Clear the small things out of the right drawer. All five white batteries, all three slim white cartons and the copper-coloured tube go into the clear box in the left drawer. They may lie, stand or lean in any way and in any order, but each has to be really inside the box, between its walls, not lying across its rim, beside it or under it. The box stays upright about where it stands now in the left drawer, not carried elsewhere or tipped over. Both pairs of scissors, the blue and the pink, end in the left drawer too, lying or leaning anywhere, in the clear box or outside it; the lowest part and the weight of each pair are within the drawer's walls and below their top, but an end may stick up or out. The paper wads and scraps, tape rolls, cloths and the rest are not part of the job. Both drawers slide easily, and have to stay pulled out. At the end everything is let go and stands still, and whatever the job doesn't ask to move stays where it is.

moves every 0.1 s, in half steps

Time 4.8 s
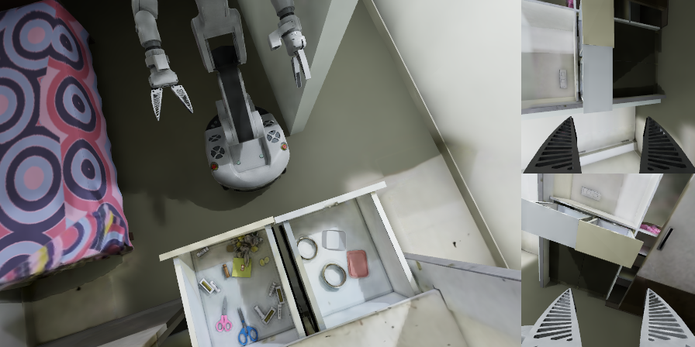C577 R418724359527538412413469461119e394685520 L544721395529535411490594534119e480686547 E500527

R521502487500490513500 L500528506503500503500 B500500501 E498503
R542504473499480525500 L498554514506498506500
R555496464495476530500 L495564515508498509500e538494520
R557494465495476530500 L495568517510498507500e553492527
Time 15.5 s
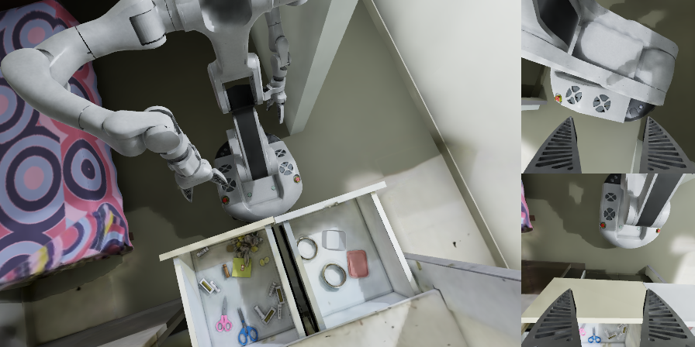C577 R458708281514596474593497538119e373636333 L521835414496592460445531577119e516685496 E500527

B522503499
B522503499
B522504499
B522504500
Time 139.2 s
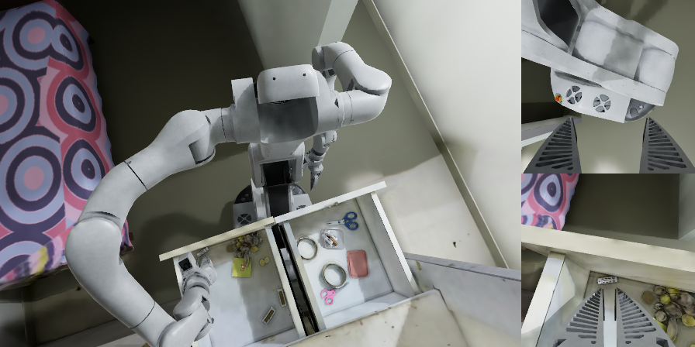C577 R447745225483595527587502549019e416635248 L563835318491592461456531584119e570685400 E500527

R495508503e504494499
R495508503e505490497
R496506499
R496508501
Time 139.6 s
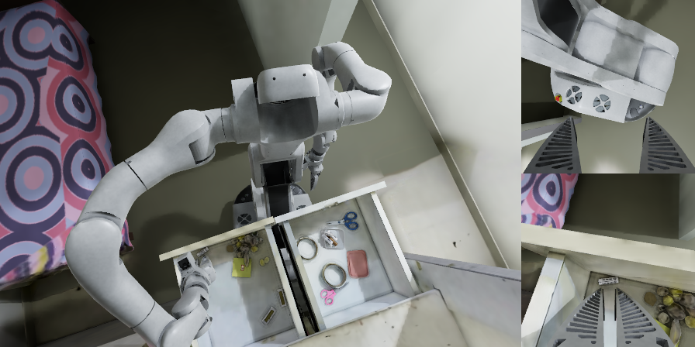C577 R446746225483595527587502549019e416635249 L563835318491592461456531584119e570685400 E500527

R495506503
hold
Re507494495
Re507494495
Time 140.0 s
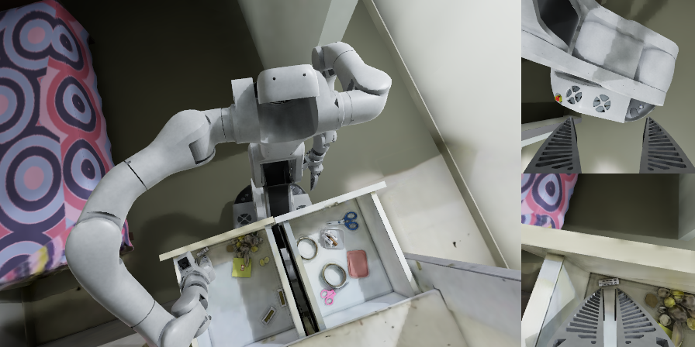C577 R445747225483595527587501549019e416635249 L563835318491592461456531584119e570685400 E500527

hold
hold
hold
R494524511502504500540
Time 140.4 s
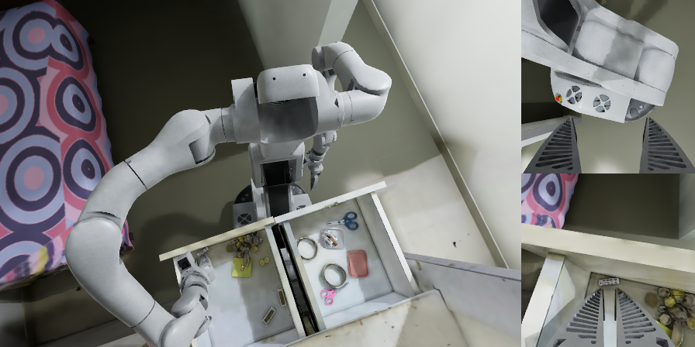C577 R445747225483595527587501549019e416635249 L563835318491592461456531584119e570685400 E500527

R487544520502506500540
R487538518502504500525
R493534517502502500506
R496536514e500506500
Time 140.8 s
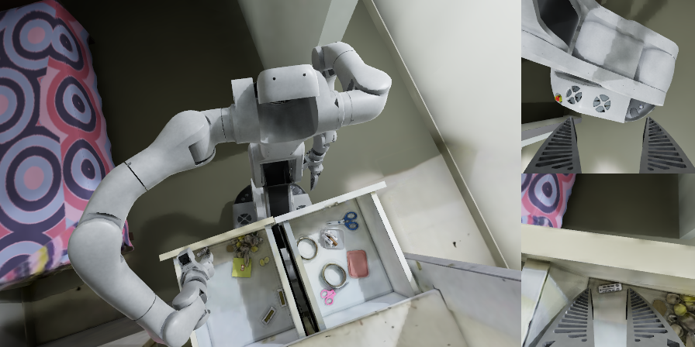C577 R443755228483594528589502546059e414639250 L563835318491592461456531584119e570685400 E500527

R498534512e502502498
R495526507
R497522504
R499520506
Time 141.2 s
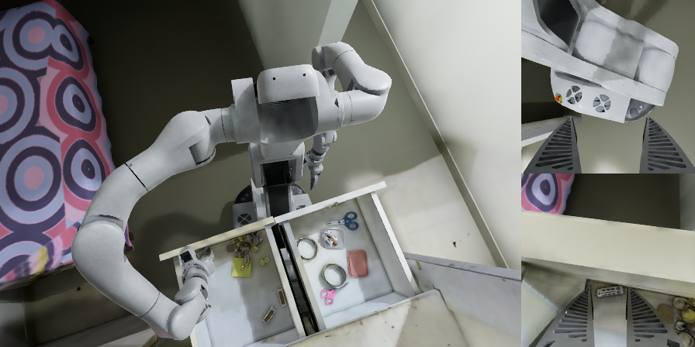C577 R442760229483594528589502546059e414639249 L563835318491592461456531584119e570685400 E500527

R501516504
R502514502e509488493
R502514500e511484492
R499508496
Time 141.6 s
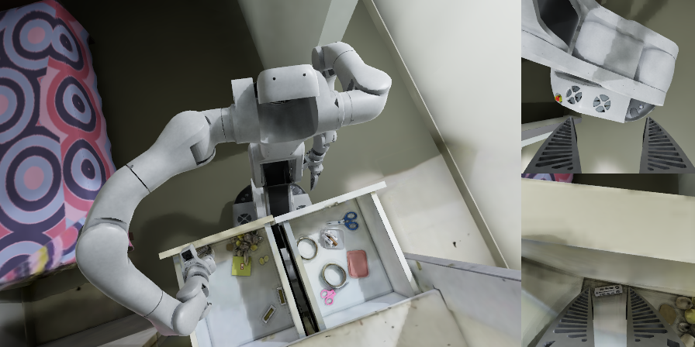C577 R443763230484594529589501546059e415639248 L563835318491592461456531584119e570685400 E500527

R499510496
R498510500
R500506500
Re507488497
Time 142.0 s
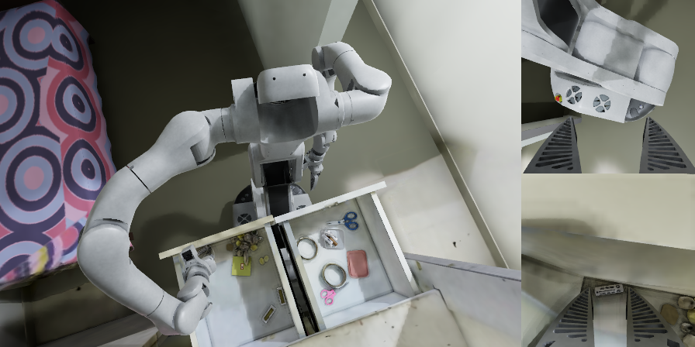C577 R443764230484594529589501546059e416639248 L563835318491592461456531584119e570685400 E500527

Re505488497
R499498494
hold
hold
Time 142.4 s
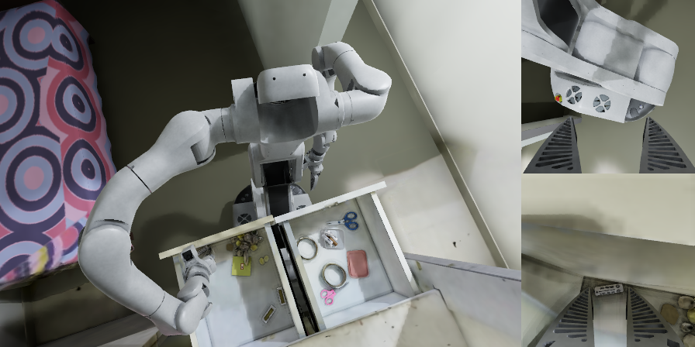C577 R443764229484594529589501546059e417638248 L563835318491592461456531584119e570685400 E500527

hold
hold
hold
R498500502500500500460
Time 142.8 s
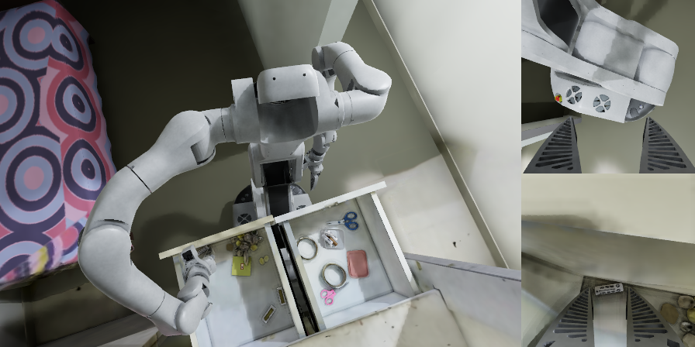C577 R443764229484594529589501547052e417638248 L563835318491592461456531584119e570685400 E500527

R498500502500500500460
R500500502500500500460
R500502502500500500460
R500500502500500500460
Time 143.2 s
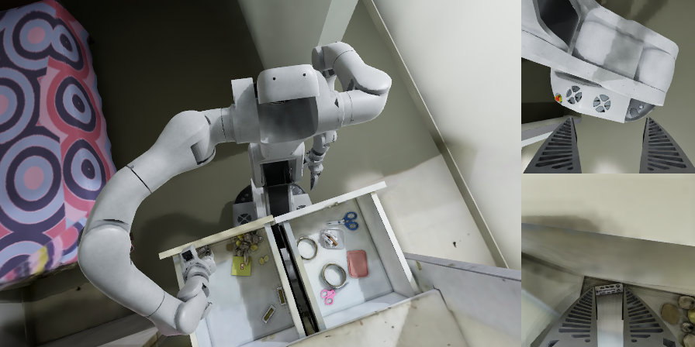C577 R443764229484594528588501547045e417637247 L563835318491592461456531584119e570685400 E500527

R512470486500506498490
R523438469500510498490
R537450455498518500490
R542478450498524500490
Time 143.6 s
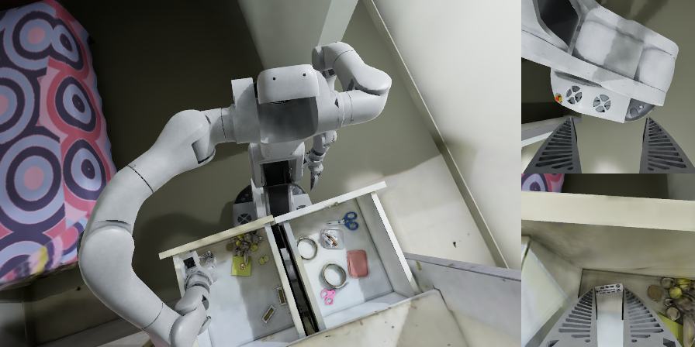C577 R448756223488595530593500537045e420633245 L563835318491592461456531584119e570685400 E500527

R525494465498516502490
R522504473500514502490e536490479
R531506472502518500490e540494476
R533504469500516500490
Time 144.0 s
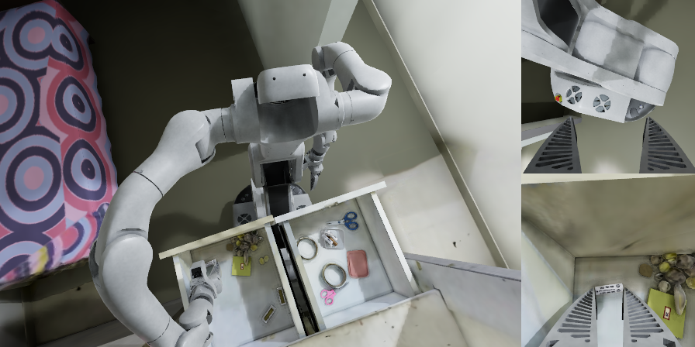C577 R454756217491595531597500525045e427632241 L563835318491592461456531584119e570685400 E500527

R518516489500508500490
R506522501
R504522503
R504518501
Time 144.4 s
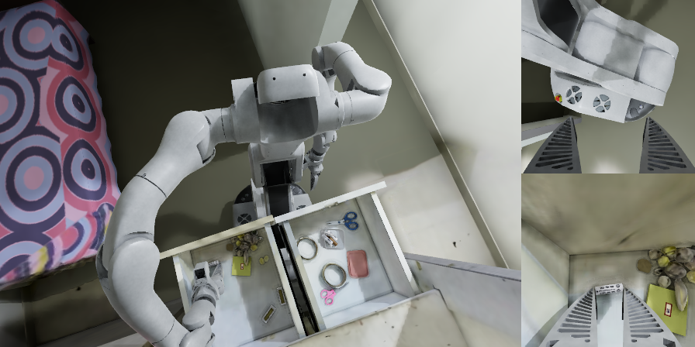C577 R455760217492595531597501523045e429634240 L563835318491592461456531584119e570685400 E500527

R506516501
R506514501
R506512501500502498490
R506512501e509498495
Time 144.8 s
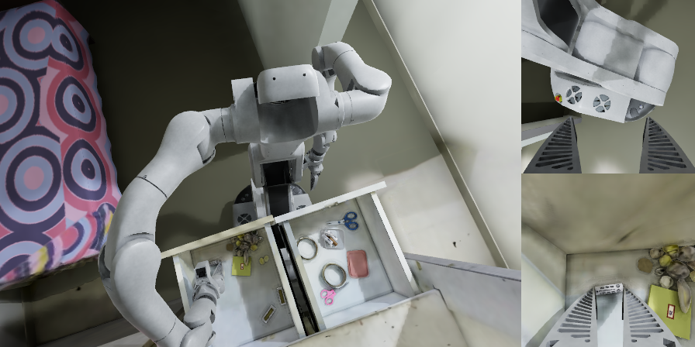C577 R455762217493595532598500522045e429636239 L563835318491592461456531584119e570685400 E500527

R504512499e511496496
R503506496
R503502496
R500500498
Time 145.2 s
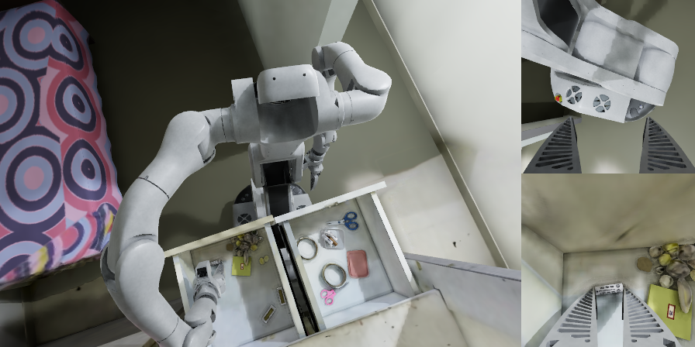C577 R456763217493595532598500522045e430635239 L563835318491592461456531584119e570685400 E500527

hold
hold
R500498498500500502514
R500496498500500500512
R505472493498492498511
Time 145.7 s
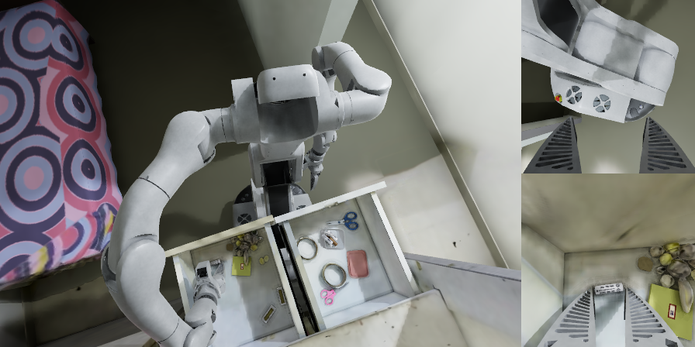C577 R455763217492595531597501523053e430635239 L563835318491592461456531584119e570685400 E500527

R504448488497484495500
R507450491496474489500
R505462497494466487500
R503474507496466487500
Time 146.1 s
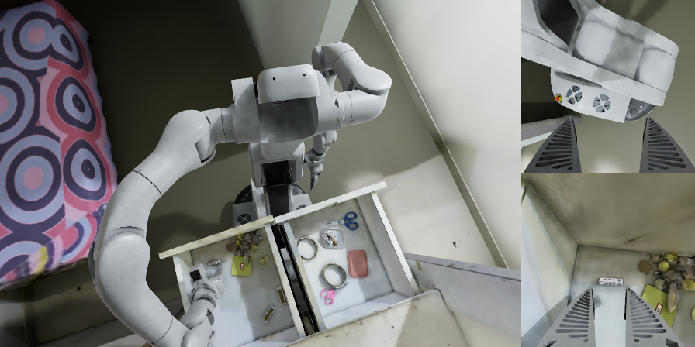C577 R456755214492596525591496542055e426631242 L563835318491592461456531584119e570685400 E500527

R505480509496466489500e475482518
R502484512496466489500e479478519
R503482505494464489500
R506484503494464489500
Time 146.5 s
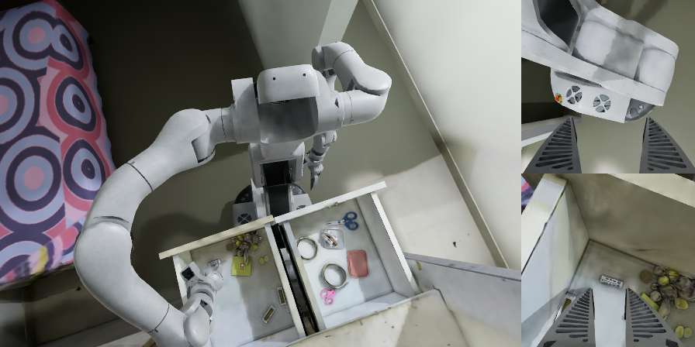C577 R455752214493598519576493564055e421629246 L563835318491592461456531584119e570685400 E500527

R505486509495464491500
R502486512495464491500e478470525
R502484510494464489500e477460529
R508482499491464491500
